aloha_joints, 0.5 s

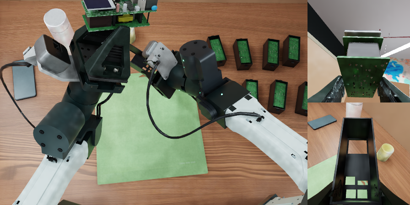R joints 34 94 67 -7 -15 -20, 377 50 229, 54 67 -50, 82 -55 15, 40. L joints -18 73 45 84 19 -51, 282 95 542, 40 -48 78, -90 -35 24, 34. Camera 45 49 863, 35 -1 -94, -2 -100 1
[-0.310, 1.266, 0.793, 1.468, 0.325, -0.895, 0.36, 0.600, 1.633, 1.175, -0.117, -0.254, -0.350, 0.42]

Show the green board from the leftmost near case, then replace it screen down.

[-0.310, 1.266, 0.793, 1.468, 0.325, -0.895, 0.24, 0.709, 1.803, 1.173, -0.028, -0.149, -0.188, 0.31]
